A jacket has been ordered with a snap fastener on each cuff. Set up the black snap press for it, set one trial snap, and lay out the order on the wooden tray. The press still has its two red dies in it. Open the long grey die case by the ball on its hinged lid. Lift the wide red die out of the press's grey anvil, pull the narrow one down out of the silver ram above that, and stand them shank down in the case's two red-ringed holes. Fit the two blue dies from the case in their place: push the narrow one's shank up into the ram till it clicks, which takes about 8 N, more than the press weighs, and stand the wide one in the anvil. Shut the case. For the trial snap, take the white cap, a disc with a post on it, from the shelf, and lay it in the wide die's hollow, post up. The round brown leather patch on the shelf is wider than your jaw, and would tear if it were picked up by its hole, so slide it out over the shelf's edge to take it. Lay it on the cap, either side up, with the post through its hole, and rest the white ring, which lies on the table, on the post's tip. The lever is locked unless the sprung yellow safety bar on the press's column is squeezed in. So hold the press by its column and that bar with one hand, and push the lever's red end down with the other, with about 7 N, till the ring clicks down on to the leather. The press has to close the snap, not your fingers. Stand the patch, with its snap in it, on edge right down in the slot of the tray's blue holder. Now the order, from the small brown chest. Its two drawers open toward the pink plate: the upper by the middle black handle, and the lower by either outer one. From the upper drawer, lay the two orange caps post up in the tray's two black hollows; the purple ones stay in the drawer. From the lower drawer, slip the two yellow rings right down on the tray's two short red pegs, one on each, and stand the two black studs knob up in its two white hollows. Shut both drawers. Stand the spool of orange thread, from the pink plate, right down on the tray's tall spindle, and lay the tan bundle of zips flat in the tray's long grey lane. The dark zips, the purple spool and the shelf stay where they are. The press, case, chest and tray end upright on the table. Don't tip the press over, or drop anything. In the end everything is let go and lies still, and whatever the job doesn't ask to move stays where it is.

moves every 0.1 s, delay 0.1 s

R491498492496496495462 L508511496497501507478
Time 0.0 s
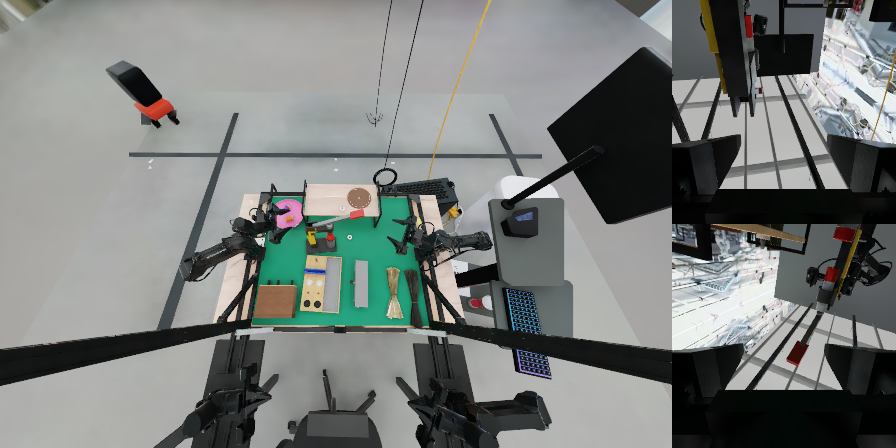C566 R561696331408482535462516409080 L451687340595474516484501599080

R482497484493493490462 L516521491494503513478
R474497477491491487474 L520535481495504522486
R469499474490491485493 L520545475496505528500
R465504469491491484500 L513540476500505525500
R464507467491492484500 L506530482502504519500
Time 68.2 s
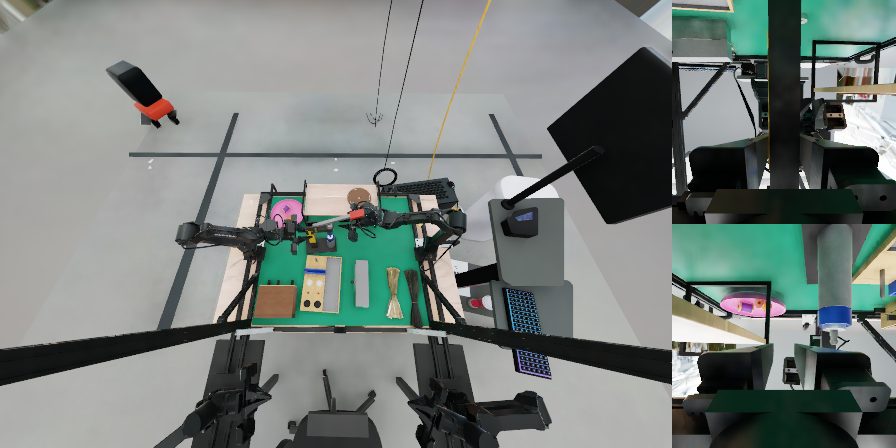C566 R506714352413548512489504401019 L472708329598519508492500600025

R525489558503500494500
R525494558502499493500
R524497559501498492500
R524502558498498492500
R524503558497497493500
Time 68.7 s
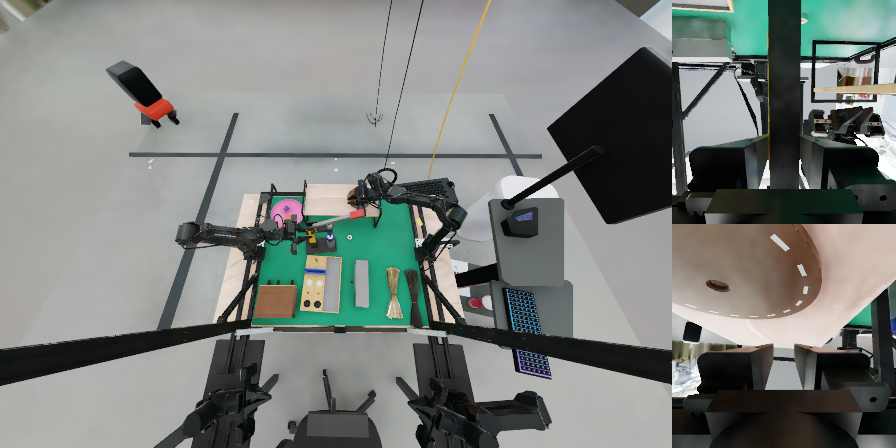C566 R518710381420558511491507401019 L472708329598519508492500600025

R525507555496497494500
R526509554496497495500
R521508541496497497500
R516507529497498498500
R507504512
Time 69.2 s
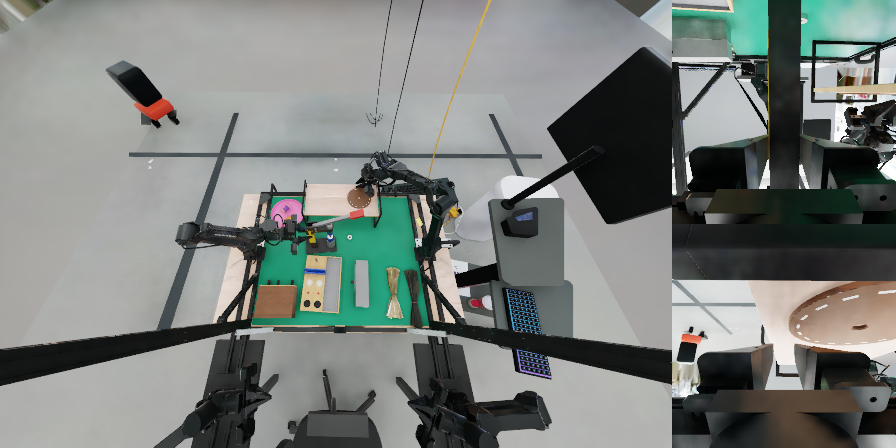C566 R530714404424564503496501400019 L472708329598519508492500600025

R502502504
hold
hold
hold
hold
R501507501500500500480
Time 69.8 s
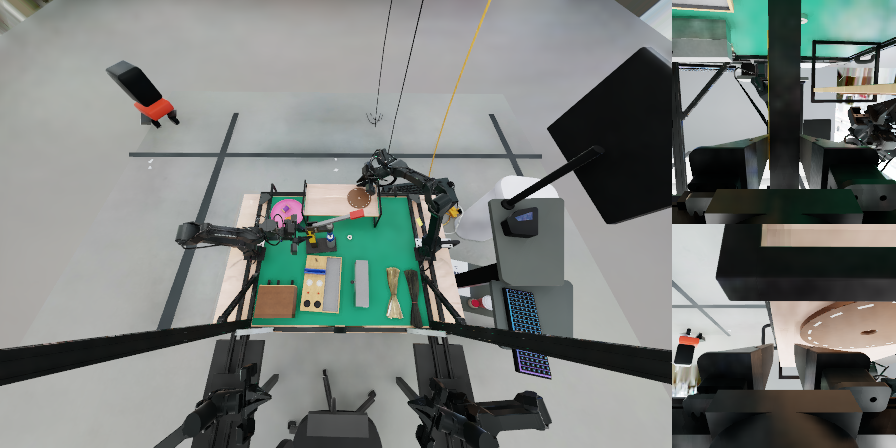C566 R530714405424565503496500400019 L472708329598519508492500600025

R501514500499500500480
R501511500499500500490
R500504500
R500502491
R499502482
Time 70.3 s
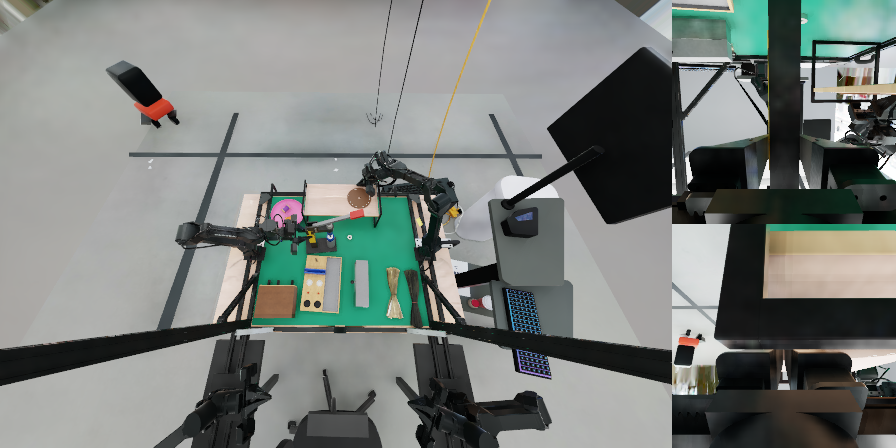C566 R531718405423564503496500400000 L472708329598519508492500600025

R499502476
R499502476
R500502476
R500501475
R500502475
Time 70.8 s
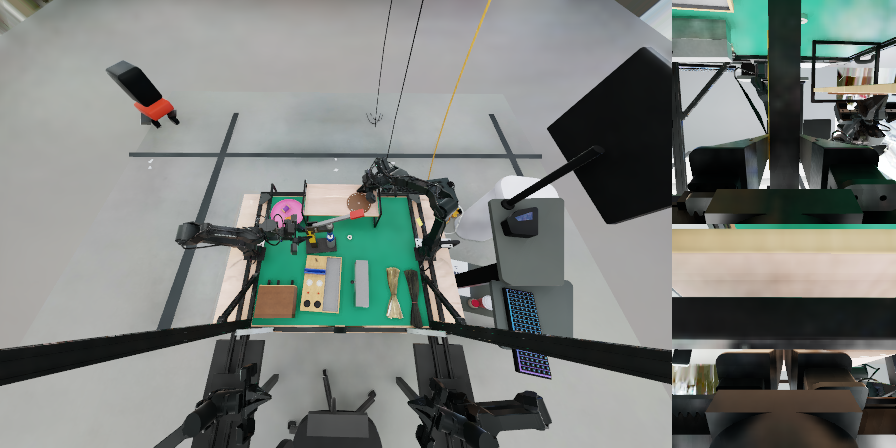C566 R530718394423564503496500400000 L472708329598519508492500600025

R499502475
R499502477
R500502479
R500502488
R501502496
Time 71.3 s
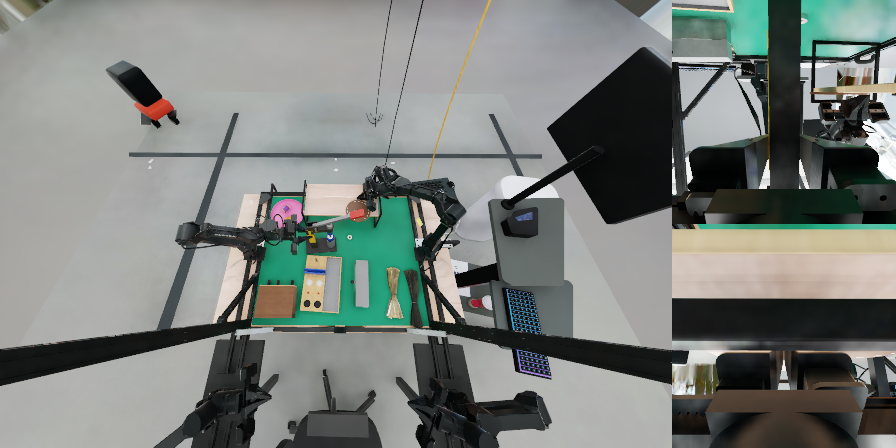C566 R529717382423564503497500400000 L472708329598519508492500600025

R501493492507499498500
R501484485514497497500
R505484472527496495500
R510488464538495495500
R512492465543497496500
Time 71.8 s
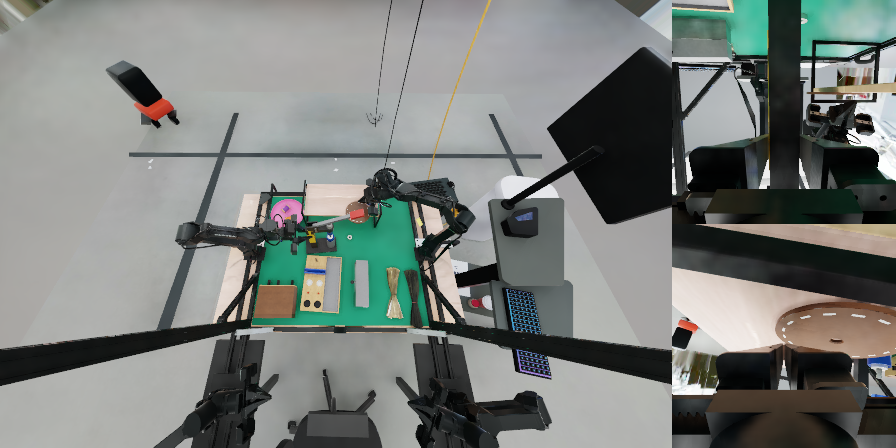C566 R531713374426566516502526403000 L472708329598519508492500600025

R513490472543499498500
R511488477542503501500
R510486480542506503500
R511485481539511506500
R512486480535514509500
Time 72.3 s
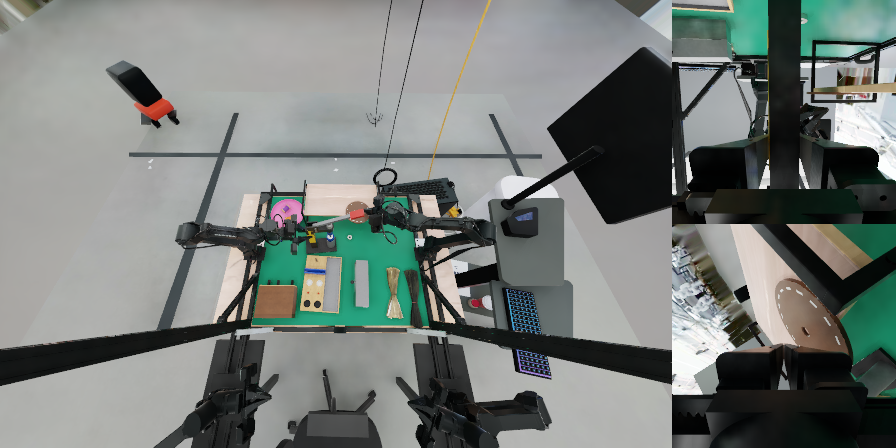C566 R537706360429533562500588453000 L472708329598519508492500600025

R511497481528515506500
R509506482522516502500
R506520483517515496500
R504528483514514493500
R504531486511511492500
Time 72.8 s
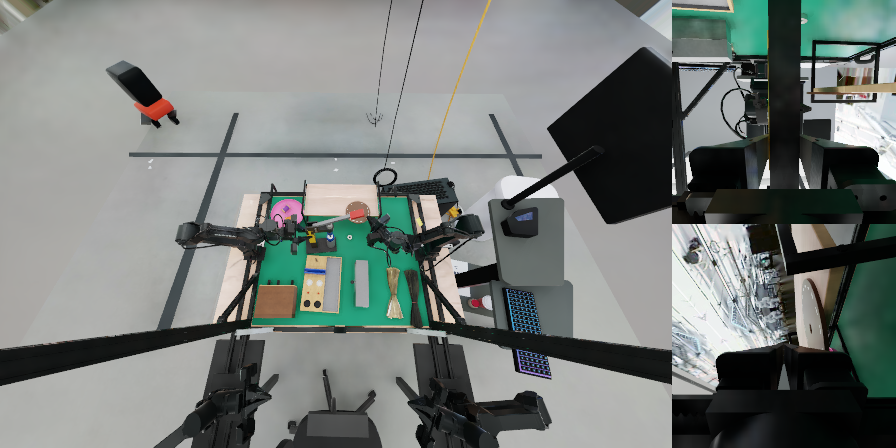C566 R540710351446503584492599492000 L472708329598519508492500600025

R503529489508508492500
R502517495504504495500
R501506498
hold
hold
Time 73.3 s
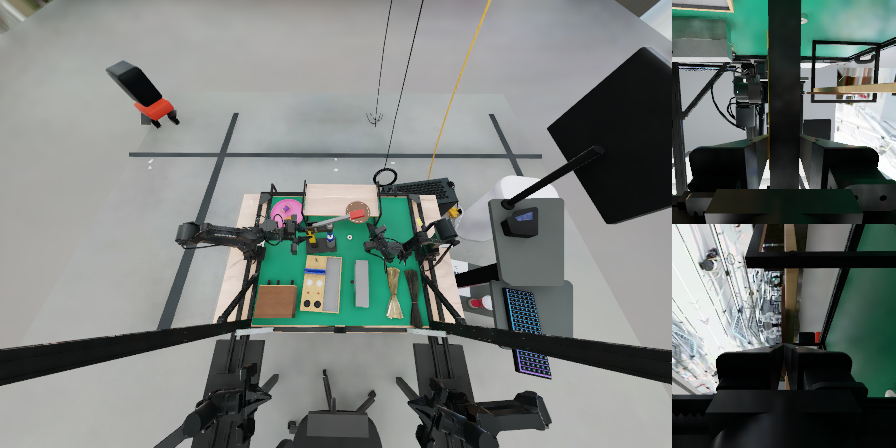C566 R541717348453500588499600500000 L472708329598519508492500600025

hold
R497500501500501500528
R493500501500501500528
R491499503500500500521
R491499503
R490499508
R490500514
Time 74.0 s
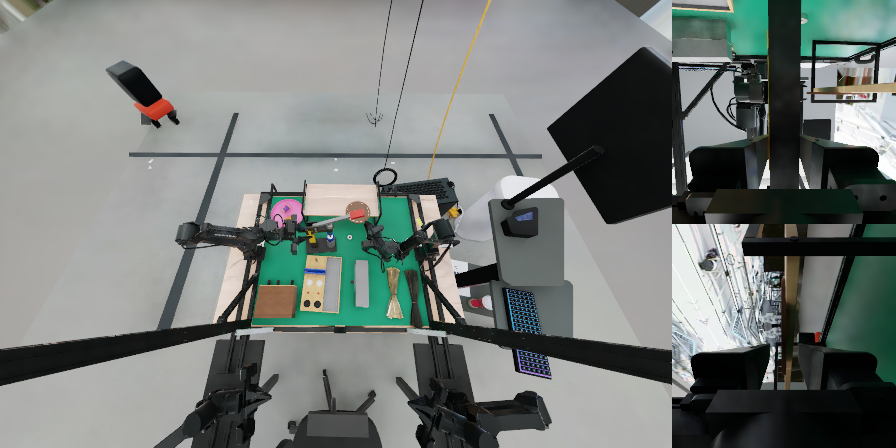C566 R537717350453500588500600500026 L472708329598519508492500600025

R490500518
R490499517
R494499510
R498500503
hold
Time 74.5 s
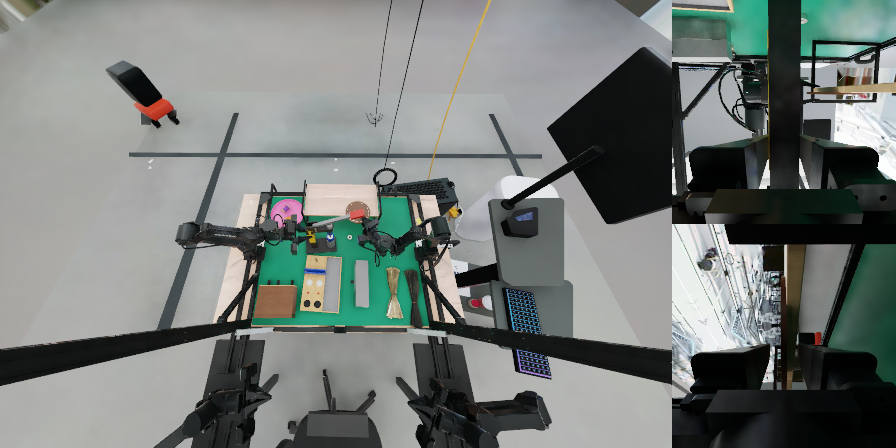C566 R534717356453500588500600500026 L472708329598519508492500600025

hold
hold
R499499500500501500473
R499499500500501500473
R500500500500500500484
R501500500500500500495
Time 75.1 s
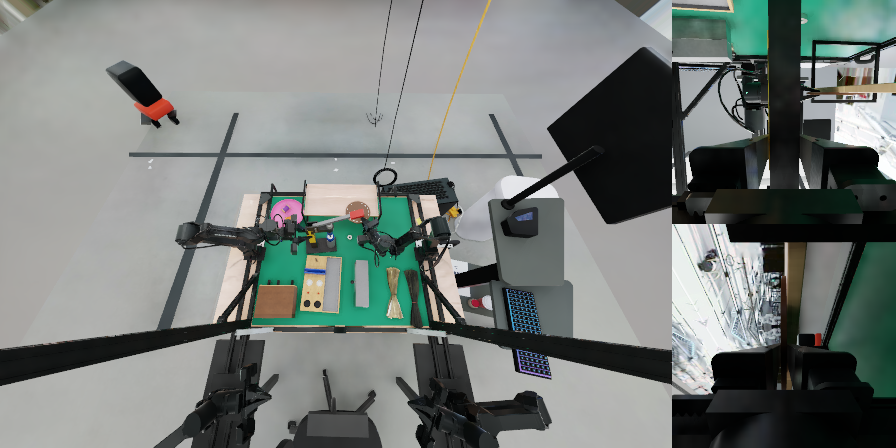C566 R534717356453500588500600500005 L472708329598519508492500600025

R500500500500500500495
R500500500500500500495
R492494491500491500495
R484487482500483500495
R476489465501471500495
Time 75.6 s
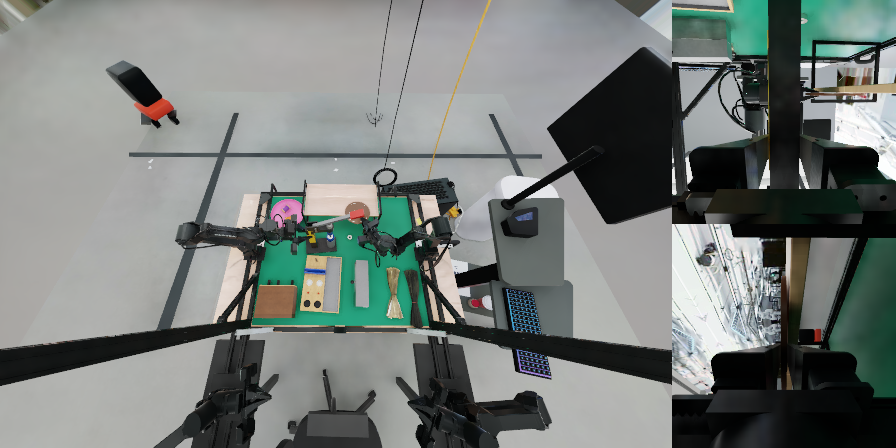C566 R531715353444500583500600500005 L472708329598519508492500600025

R472494453501463501495
R475498441501458500495
R480498437501458500495
R466497461501470501495
R449497486501483501495
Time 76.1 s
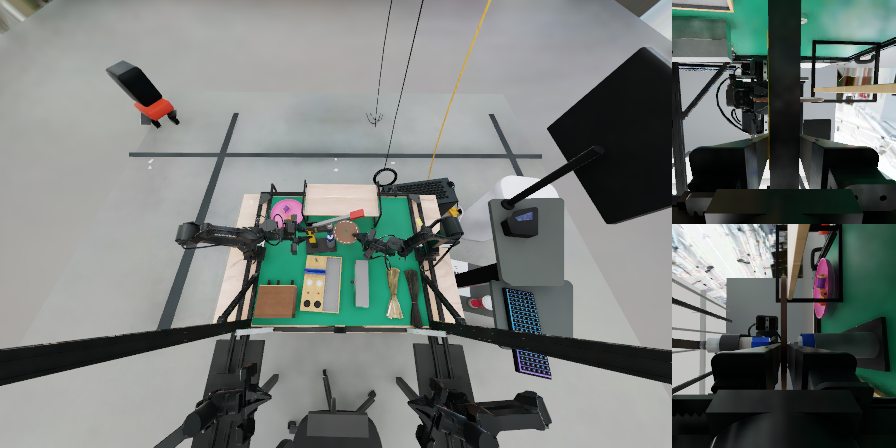C566 R517714327405501532500600499005 L472708329598519508492500600025

R452496503500494501495
R464499506
R482499505
R493498502
hold
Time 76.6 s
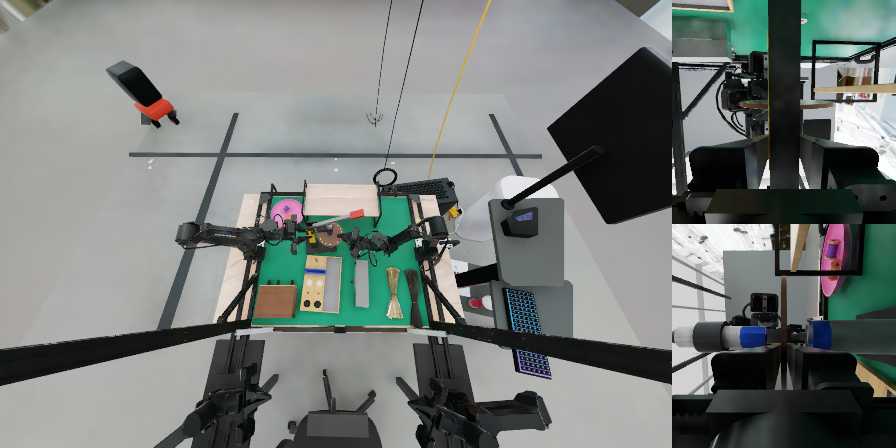C566 R502714330404500528500600499005 L472708329598519508492500600025

hold
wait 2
R500506499
R499512498
R499515499
R500515500
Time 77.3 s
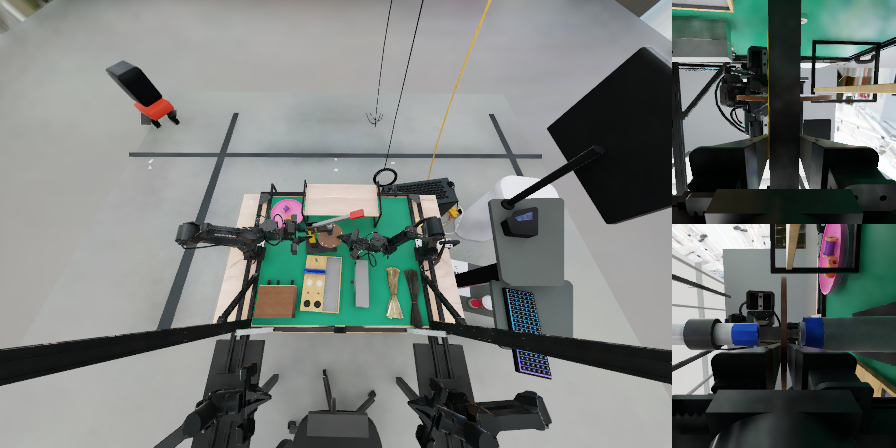C566 R501718329404500527500600499005 L472708329598519508492500600025

R501509500
R501503500
hold
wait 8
R500500501500500500519
R500500501500500500519
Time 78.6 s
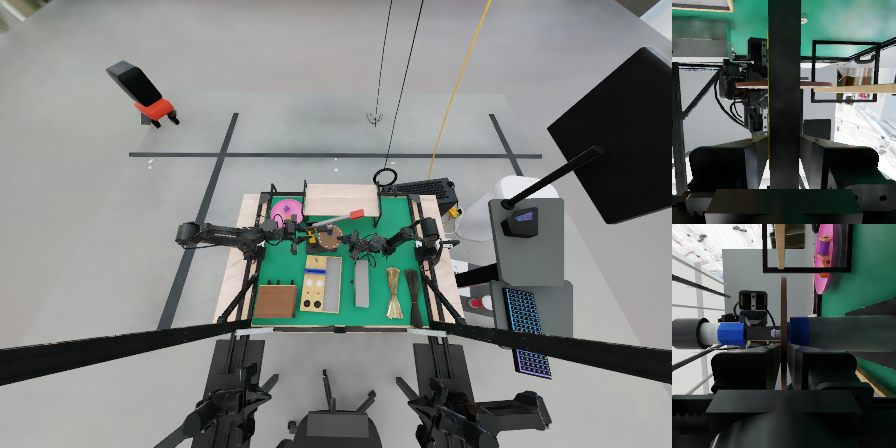C566 R501720329404500528500600499007 L472708329598519508492500600025

R500500500500500500516
hold
hold
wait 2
R512501497
R525501493
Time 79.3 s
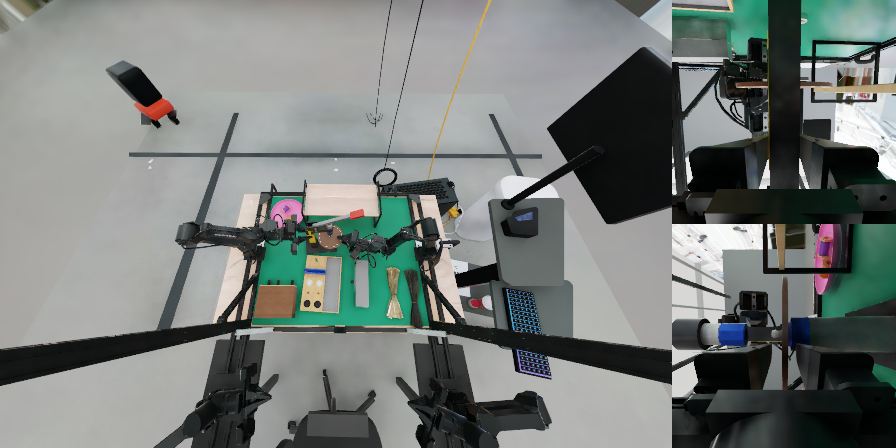C566 R503720329404500527500600499023 L472708329598519508492500600025

R539505494495499500500
R546508497489498499500
R551515503479497498500
R552520505471497497500
R533524508465498497500
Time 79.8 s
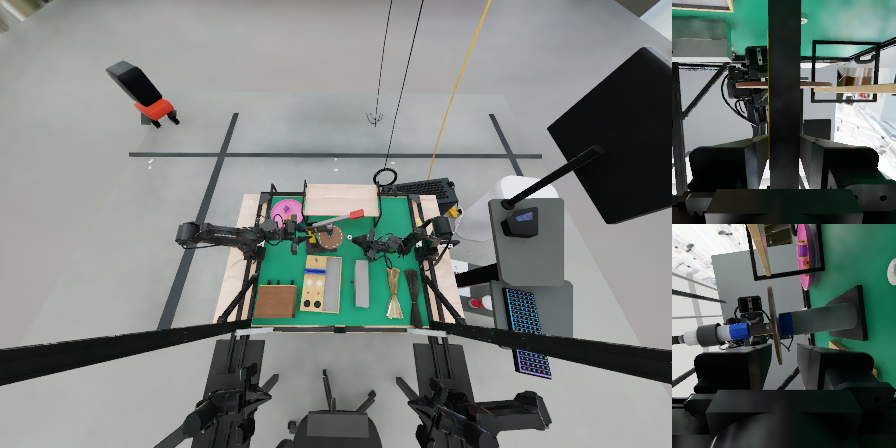C566 R526725328403508524502597474023 L472708329598519508492500600025

R513526509462499496500
R497526511461500496500
R492527511460501494500
R487524513461504495500
R486524515461505494500
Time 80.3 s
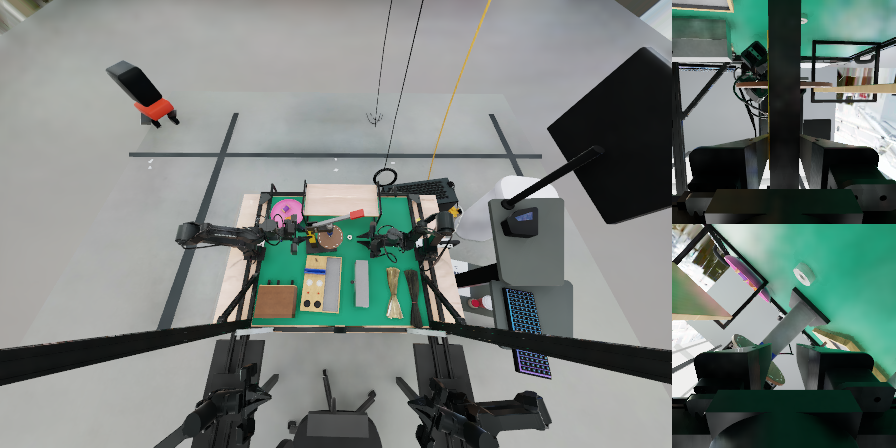C566 R527738334405529513506558419023 L472708329598519508492500600025

R486523516461506494500
R487522518462507494500
R489518515469506495500
R492513512475505496500
R496507506487503498500
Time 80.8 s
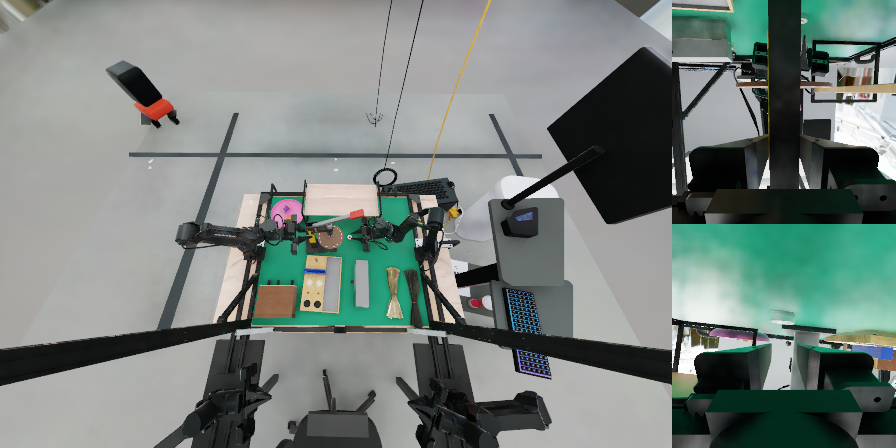C566 R521747341409542504498504400023 L472708329598519508492500600025

R498502502496501500500
hold
hold
hold
hold
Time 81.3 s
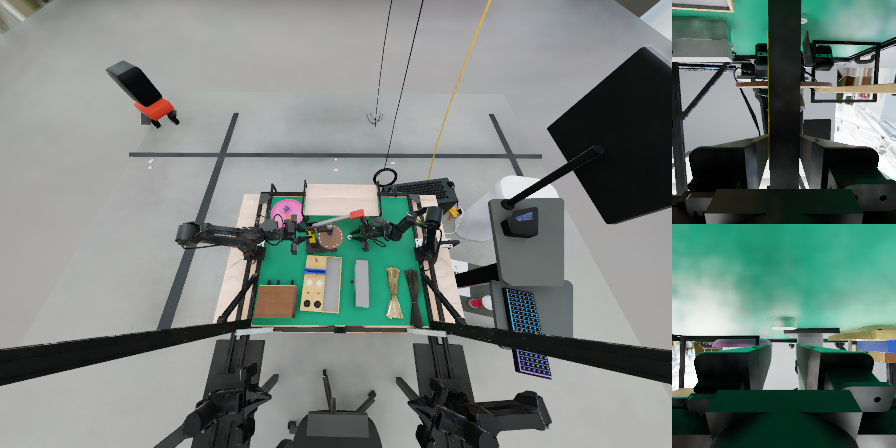C566 R521748342409542503497499400023 L472708329598519508492500600025

R498510500500500499514
R496521500500500499514
R496515500500500500509
R498504500
hold
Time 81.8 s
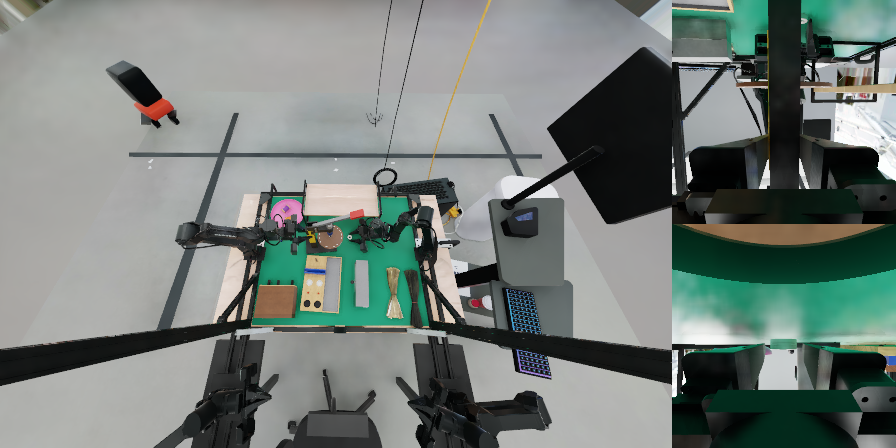C566 R519753341410543503497499400036 L472708329598519508492500600025

hold
hold
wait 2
R501500500500500500477
R500500500500500500477
R500500500500500500485
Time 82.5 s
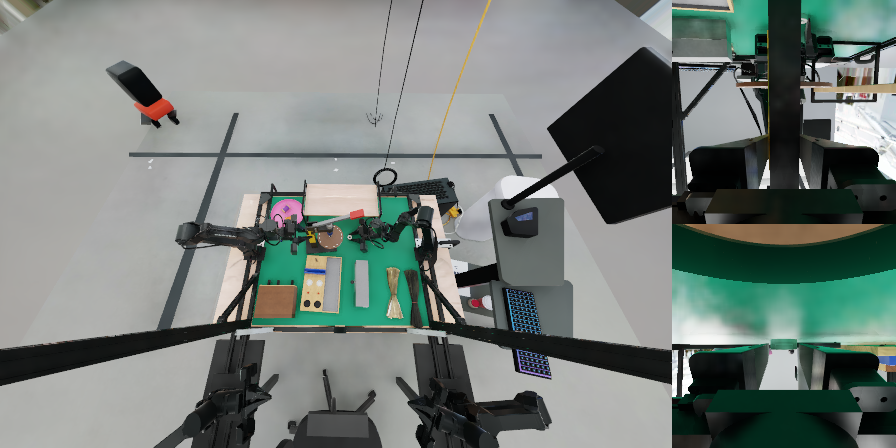C566 R519753341410543503497499400025 L472708329598519508492500600025

R500500500500500500489
R500500500500500500489
R500500500500500500489
R500494500
R500489500
R500476490499499501490
R499465480499498502490
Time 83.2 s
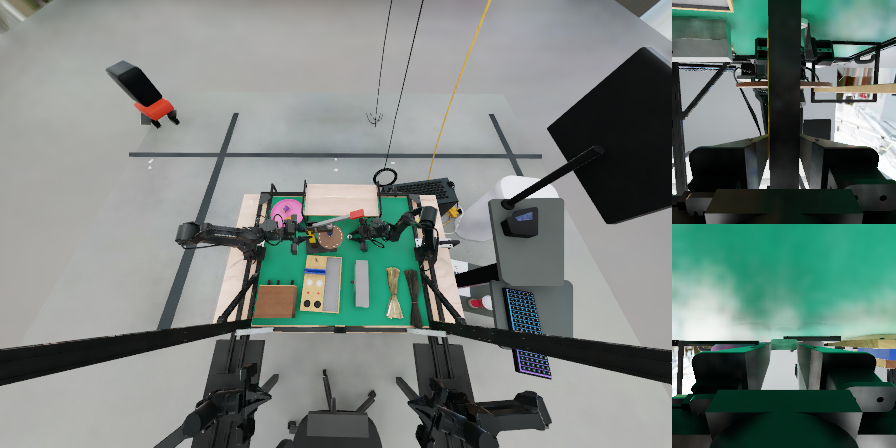C566 R519748341409542502497500400025 L472708329598519508492500600025

R501457467498496503490
R505453461498496504490
R509451458497495505490
R511452458497493504490
R496455473501487500490
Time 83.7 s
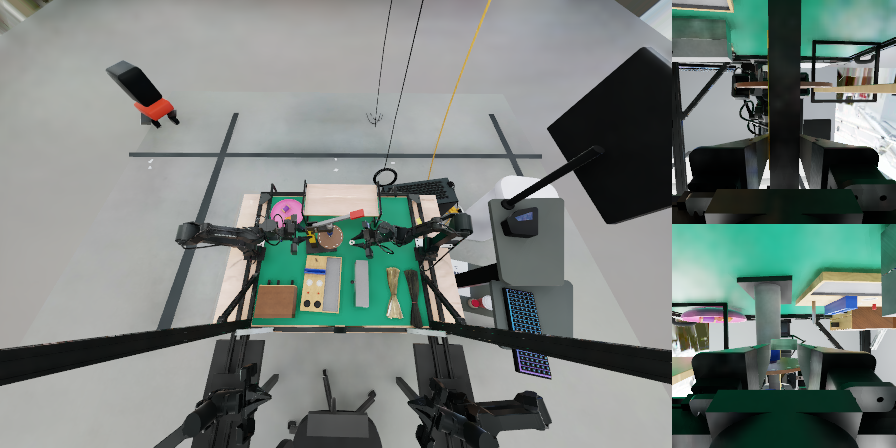C566 R521725322407536493506496400025 L472708329598519508492500600025

R480458486504482496490
R466473514505481495490
R459489533505482495490
R456498540502485497490
R455498533501486499490
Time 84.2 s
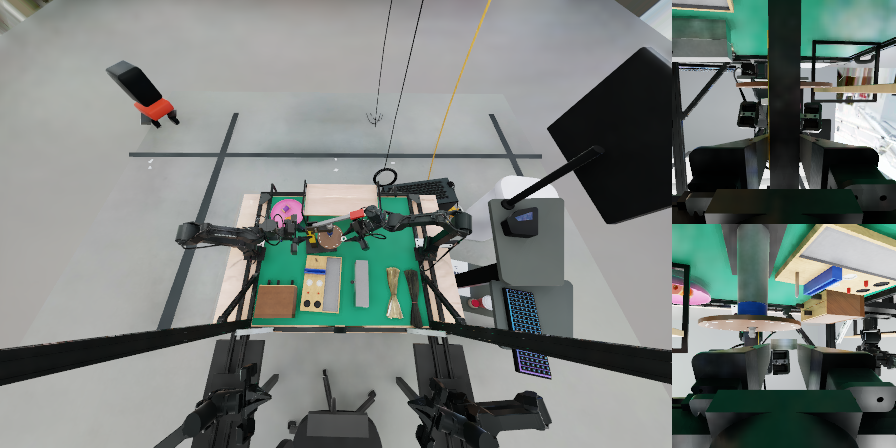C566 R505714329415543469535501406025 L472708329598519508492500600025

R463500513499492499490
R470499497
R484501492
R495501498
hold
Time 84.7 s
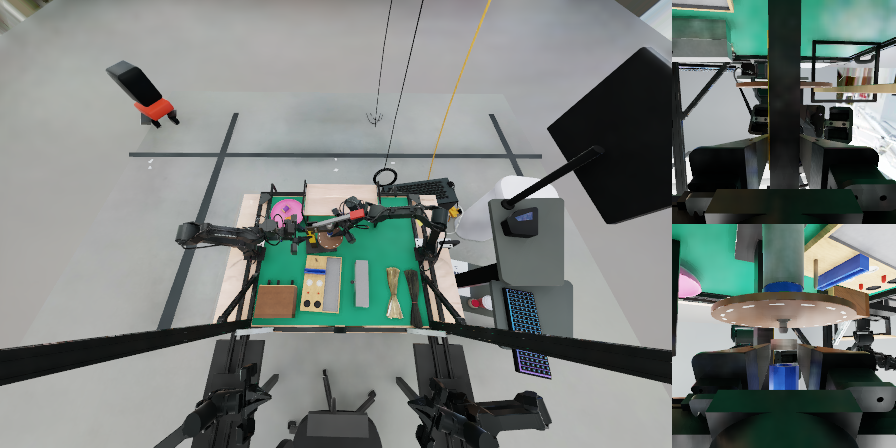C566 R492714331418543462541499409025 L472708329598519508492500600025

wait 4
R501502501
R501506501
R501507501
R500508500
R500505500
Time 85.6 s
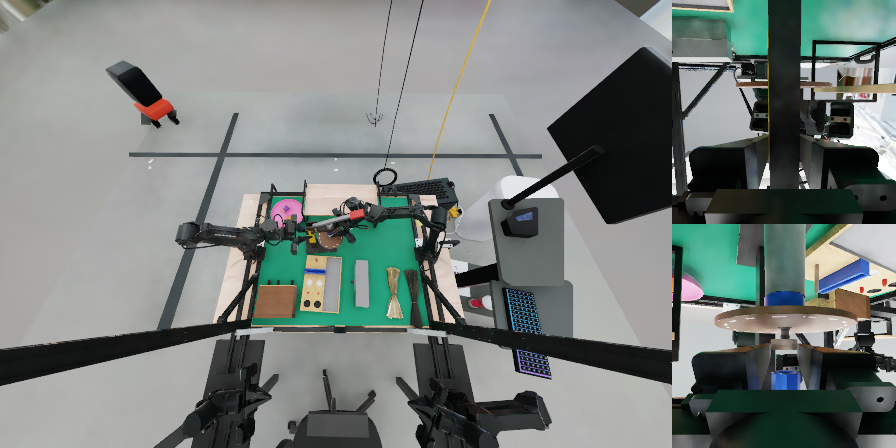C566 R493716332418543463541499409025 L472708329598519508492500600025

hold
hold
hold
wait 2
R500500500500501501514
R500500500500501501508
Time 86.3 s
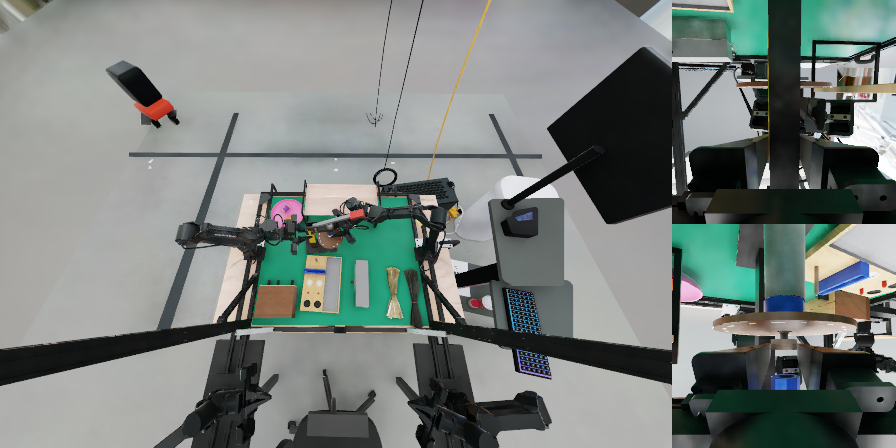C566 R493716331418543462541499409027 L472708329598519508492500600025

R500501499500500500505
hold
hold
hold
R513498506
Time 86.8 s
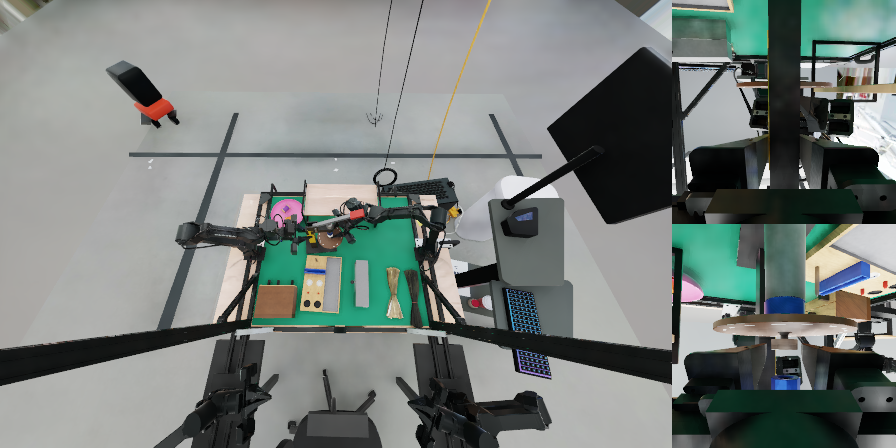C566 R493716331418543463541499409033 L472708329598519508492500600025

R525496513
R528480527499503499500
R524466536499505499500
R523454540498507500500
R524452539498507500500
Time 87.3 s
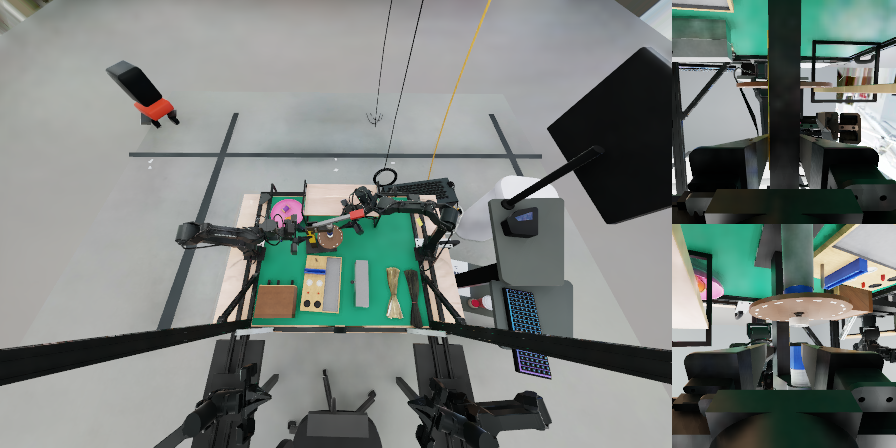C566 R504705345416543467535497406033 L472708329598519508492500600025

R523448534499507499500
R522444529500508497500
R520440519501509495500
R518437512502510493500
R515441493504510490500
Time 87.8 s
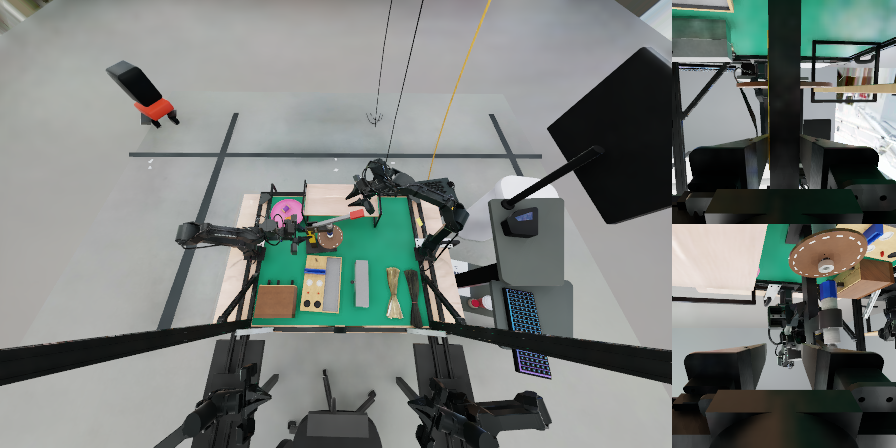C566 R514679357415547478522495403033 L472708329598519508492500600025

R514447478504510488500
R509465457503508487500
R505478446502506487500
R501491452502504490500
R501496465502503494500
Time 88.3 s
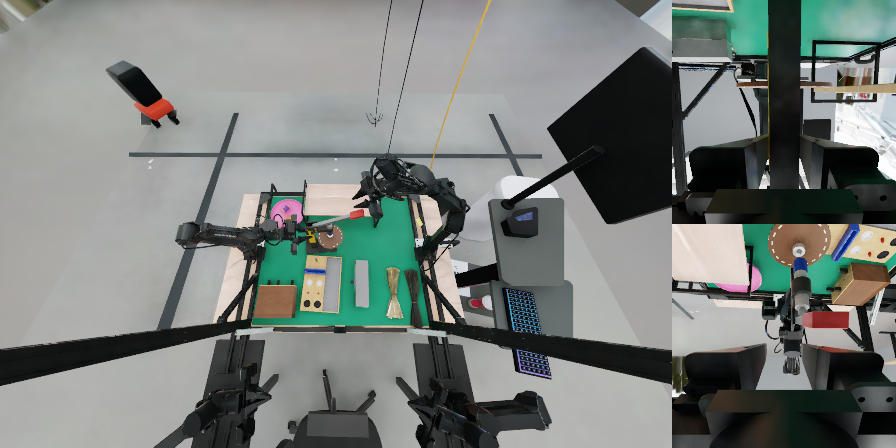C566 R518658338425566493508499400033 L472708329598519508492500600025

R499500484501502497500
R499500494
hold
hold
hold
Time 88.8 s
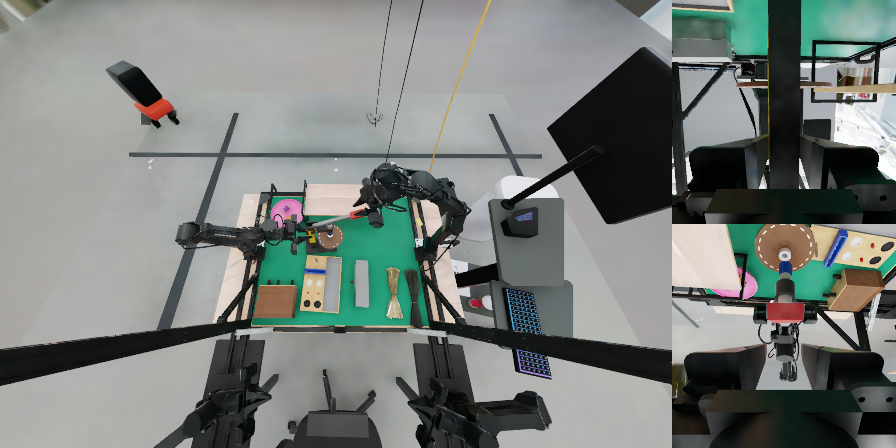C566 R518658334427568495507500400033 L472708329598519508492500600025

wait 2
R503504500500500500466
R506509501500500500466
R506511501500499500479
R506512500
R508518500
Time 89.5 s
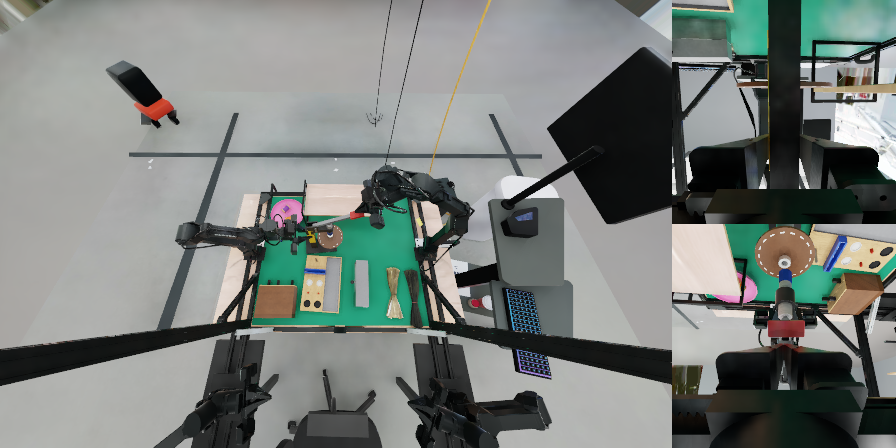C566 R520663334427568494507499400000 L472708329598519508492500600025

R510524501
R509529501
R508531500
R506532500
R504532501
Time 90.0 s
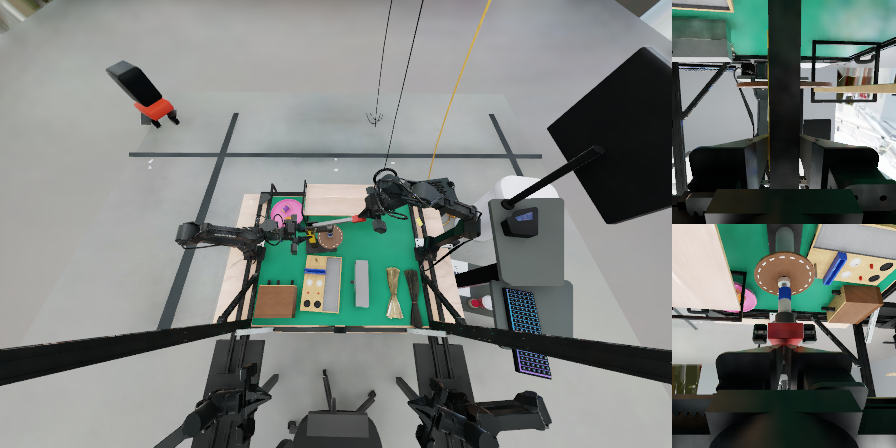C566 R524674334426567494507500400000 L472708329598519508492500600025

R502531500
R500530500
R499522500
R499517500
R499514500
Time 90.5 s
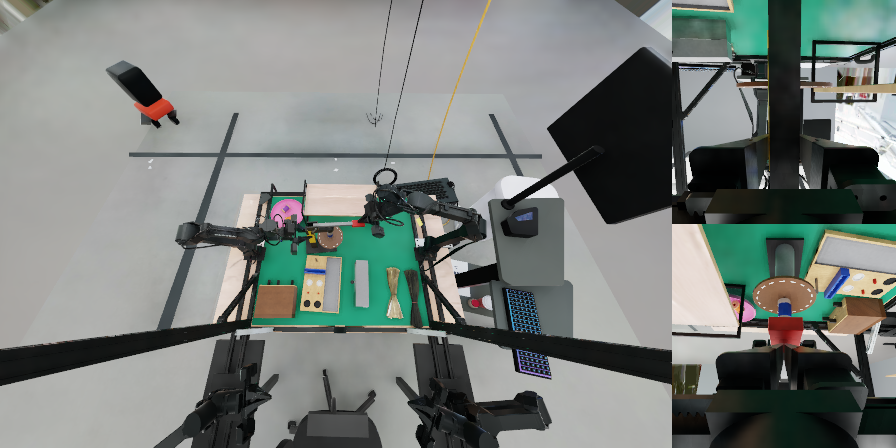C566 R525687334425566494508500400000 L472708329598519508492500600025

R499514500
R500509500
R500506500
R501490500
R502475500
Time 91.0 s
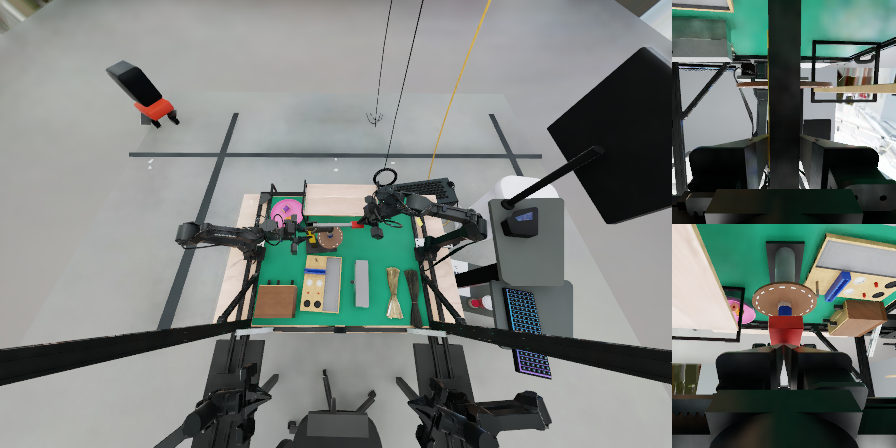C566 R525688334426567494508500400000 L472708329598519508492500600025

R499459500
R497453499
R492451499
R487453499
R501465500
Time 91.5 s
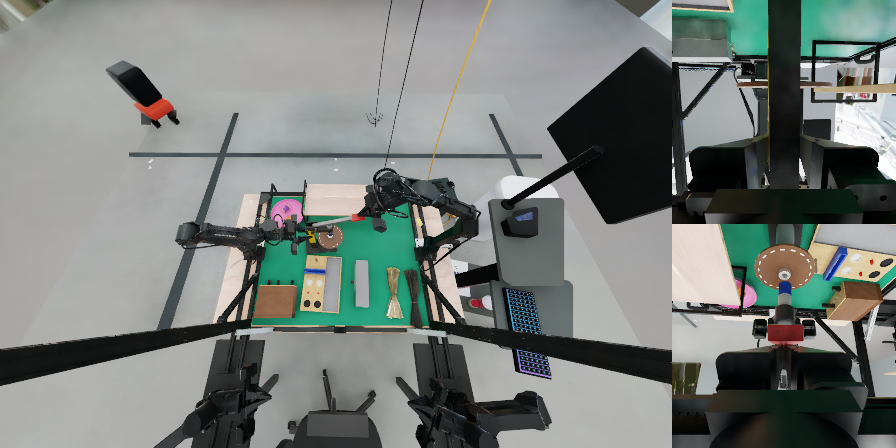C566 R522667334426567494508500400000 L472708329598519508492500600025

R517473501
R527485503
R530492503
R518499501
R506500500
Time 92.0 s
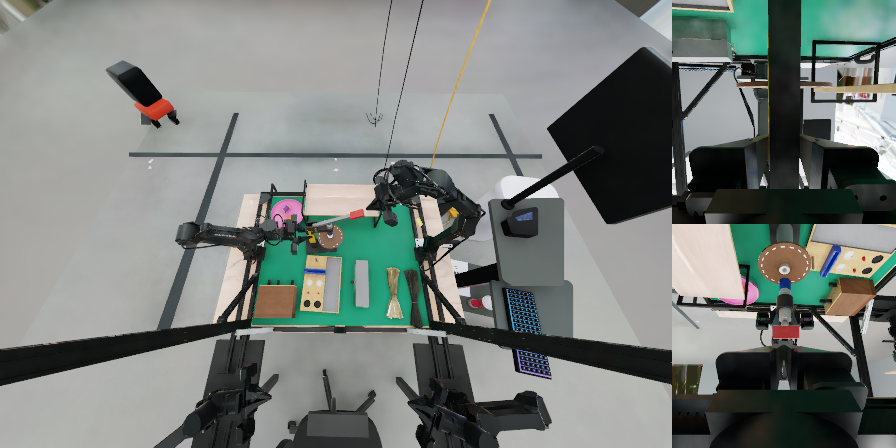C566 R532658335427568494507500400000 L472708329598519508492500600025

hold
hold
hold
L500500500500500500525
L500501500500500500525
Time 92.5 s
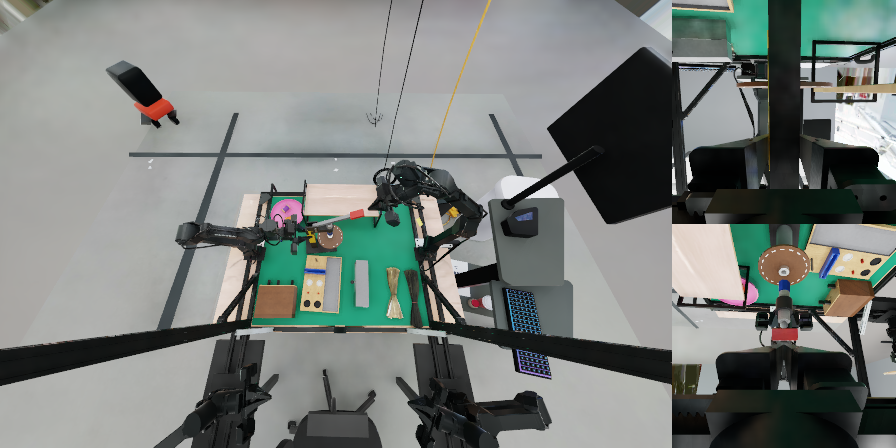C566 R532658335427568494508500400000 L472708329598519508492500600030

L500500500500500500520
hold
hold
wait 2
L487500499
L475499498
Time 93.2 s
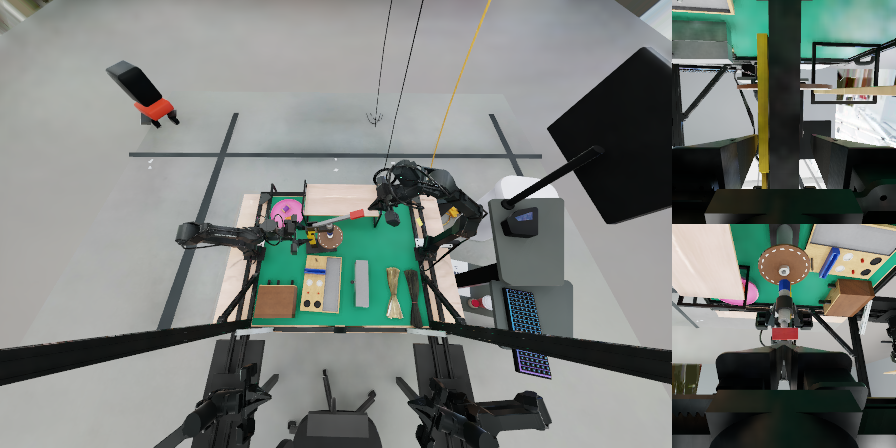C566 R532658335426568494508500400000 L470708329598518508492500600049

L470508489504506506500
L471516481509512512500
L478524470514521518500
L484529463518527522500
L481528459517533522500
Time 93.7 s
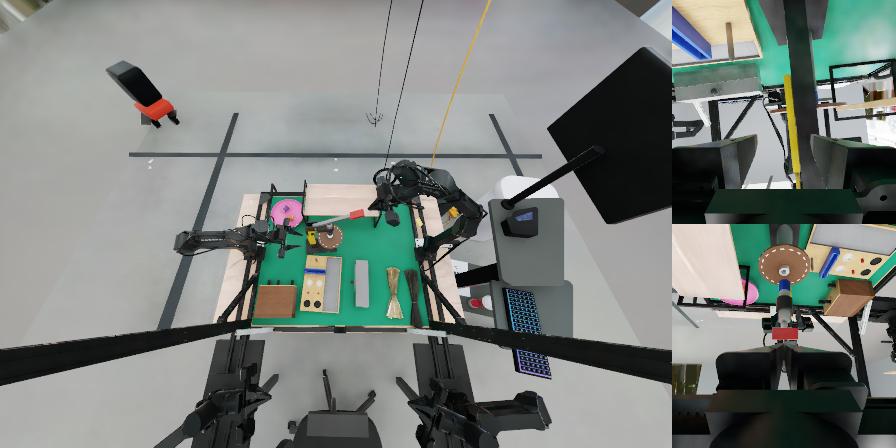C566 R532658335426568494508500400000 L458716318591540488519484597049

L476526459516535521500
L471523460513536519500
L468521460511538517500
L466518461507539516500
L464517461505540515500
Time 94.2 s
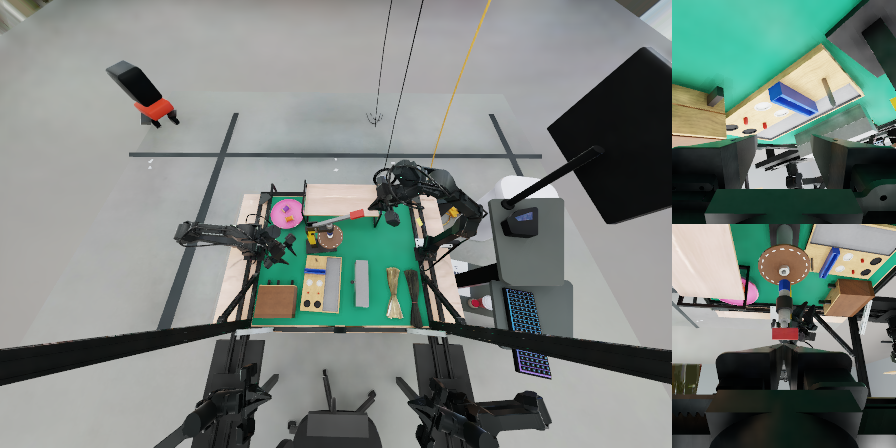C566 R532658335426568494508500400000 L443728299552572454578481559049

L465517462502540514500
L465519463500541513500
L472517469498534511500
L477516475497527509500
L489509487498514505500
